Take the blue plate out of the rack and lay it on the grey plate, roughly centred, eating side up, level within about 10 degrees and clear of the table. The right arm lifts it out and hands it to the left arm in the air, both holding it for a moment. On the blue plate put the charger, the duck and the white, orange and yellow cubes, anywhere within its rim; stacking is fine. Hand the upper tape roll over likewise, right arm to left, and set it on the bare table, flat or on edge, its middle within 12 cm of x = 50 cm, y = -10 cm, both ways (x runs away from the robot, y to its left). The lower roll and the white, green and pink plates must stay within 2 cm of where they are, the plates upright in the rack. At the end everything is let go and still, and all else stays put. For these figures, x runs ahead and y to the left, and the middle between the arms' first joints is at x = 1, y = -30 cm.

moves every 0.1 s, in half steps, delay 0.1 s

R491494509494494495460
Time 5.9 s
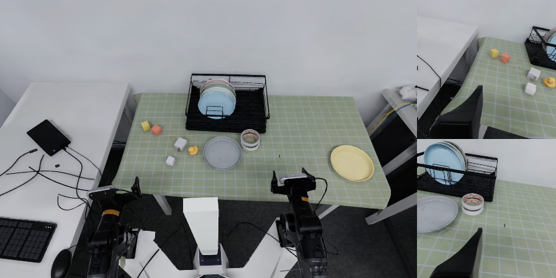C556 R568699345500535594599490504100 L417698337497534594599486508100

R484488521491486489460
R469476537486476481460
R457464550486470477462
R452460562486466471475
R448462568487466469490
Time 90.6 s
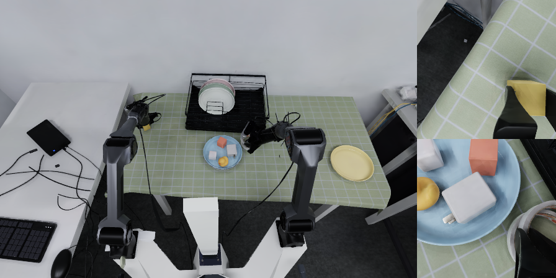C556 R539738400453584526549500587009 L412741433483594531587499550032

R500500500500500500492 L498502496498500500470
R501476494 L505478494
R499452490 L508454495
R499430486 L512434495
R498420482 L516418497
R497444484 L514438501
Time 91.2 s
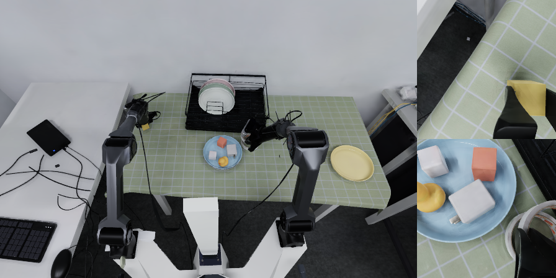C556 R539730399454584527549499587009 L411734431482594529586501551032

R499468490 L514464501
R500484496 L514484501
R500488498 L512490501
R500488498 L512490501
R500488498 L512490501
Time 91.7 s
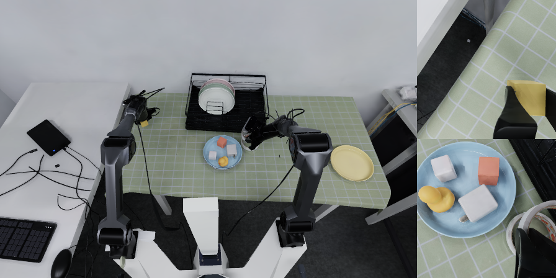C556 R539727398453585526549500587009 L412731431482594529586501551032

R500490500 L510490501
R500496500 L506492501
L502496500
hold
hold
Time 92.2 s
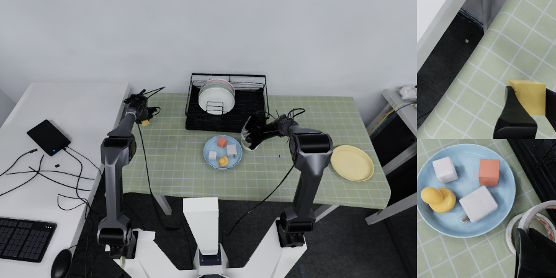C556 R539726398453584526549500587009 L413729432483594530587500550032

hold
R498500498498500502492 L514498495500504500490
R496500498 L531496491500506500490
R494500497496502502492 L556492483500510500490
R494500497496504502492 L572492480500514500490
R492498497496506504492 L580490479502516500490
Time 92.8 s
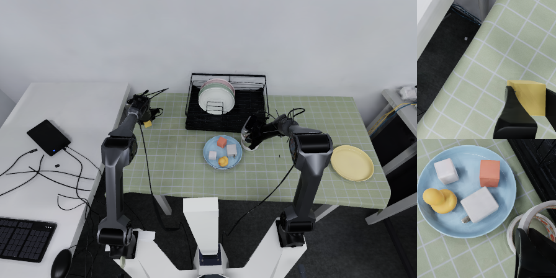C556 R539726397453584526550501587009 L420729428485594529589501545032

R492498497496504504492 L578492479504514500490
R490498497494504503492 L576490479504514500490
R488496497494506503492 L574490478504514500490
R488496497494506503492 L574490478504516500490
R488496495494506503492 L572490478504516500490
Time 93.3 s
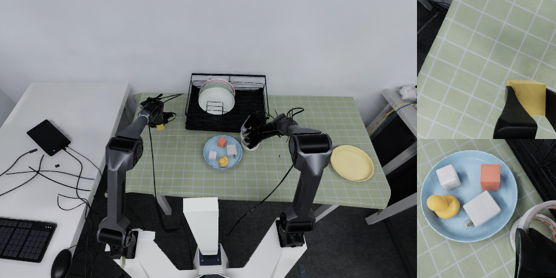C556 R537725397452584524553506585009 L437727422489595530594500535032

R488496497494506505492 L572490476504516500490
R486494497492506505492 L572492476504514500490
R486494497492506505492 L574492476504514500490
R486496495492508505492 L574492476504514500490
R486496495492508505492 L574492476504516500490
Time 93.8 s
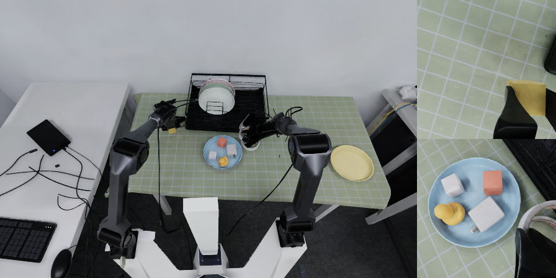C556 R535724396450584523556511582009 L451726416492595531597500525032

R486496497492506503492 L574492476504516500490
R486494497492506503492 L575492474504516500490
R486494497494506505492 L573492474504516500490
R486496497494506505492 L573492474504514500490
R486496497494506505492 L573494474504514500490
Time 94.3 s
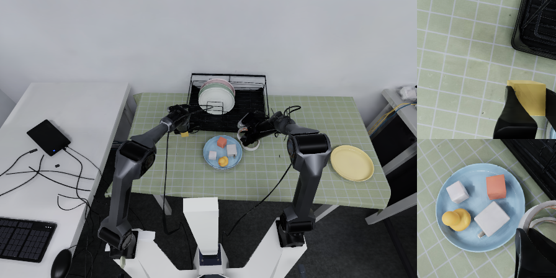C556 R533723395449584520560517579009 L469724409497595532599499512032

R486494499494508505492 L573494472504514500490
R486494499494508505492 L573494472504516500490
R488494501494506505492 L573494472504516500490
R488494501494506503492 L575496472504516500490
R488494501494506503492 L573500474504514500490
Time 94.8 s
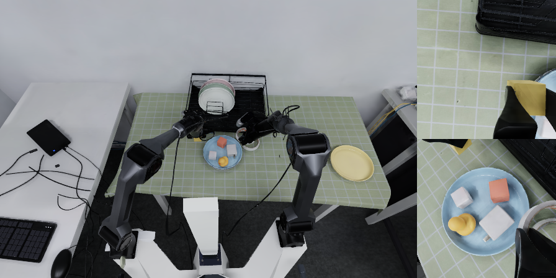C556 R531722395448583519562522575009 L483724402501594533600499501032

R488498499494506503492 L573506472504514500490
R490500497494504503492 L565524474502514502490
R492500497 L556536479502512502490
R494500499 L539536487502508502490
R494502499498502502492 L524538500
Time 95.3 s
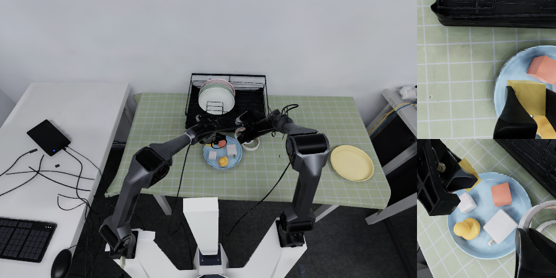C556 R529721395446582518564526572009 L497726395504594533600499491032

R494502499 L513538507
R496502498 L509538509
R496502500498502502492 L507536507
R496502500 L504530504
R496502500 L502530504
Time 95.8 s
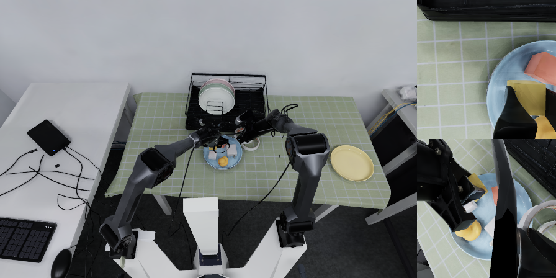C556 R529721395446582518565526572009 L499731395505594534599499490032

R494502499496502502492 L502528504
R496502500 L502530504
R496500500 L500532504
L500530504
R498504498 L500524504
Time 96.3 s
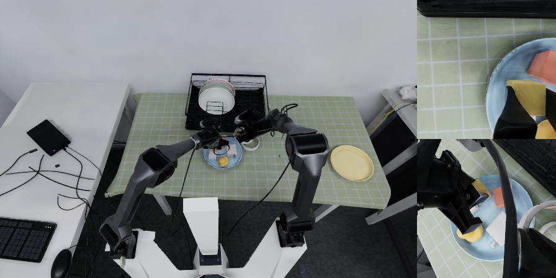C556 R528720395446582518565528571009 L500734395505594534599499490032

R498504500 L500518504
L500514504
L500512504
L500512502
L500508500
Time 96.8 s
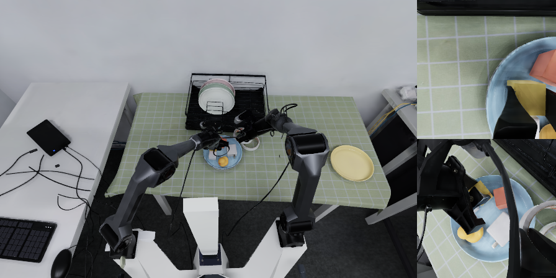C556 R527720395446582518565528570009 L499736395505594535599499490032

hold
hold
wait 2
L500498500500502500515
L500498500500500500515
L500498502500500500512
